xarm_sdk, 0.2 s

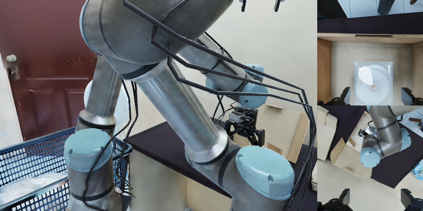R 320 -209 559, 47 2 -88, -1 100 1, 87. L 350 -215 69, -1 1 -100, 58 81 0, 87. Camera -459 -83 498, 92 22 -31, 23 -97 0
right.set_servo_cartesian([319.5, -209.3, 558.5, 179.0, 28.2, 179.9])
right.set_gripper_position(844)
left.set_servo_cartesian([350.0, -215.4, 68.7, 179.7, -0.6, 144.3])
left.set_gripper_position(845)

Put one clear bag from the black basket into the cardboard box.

left.set_servo_cartesian([350.2, -146.9, 137.2, 180.2, -1.2, 137.6])
left.set_gripper_position(850)
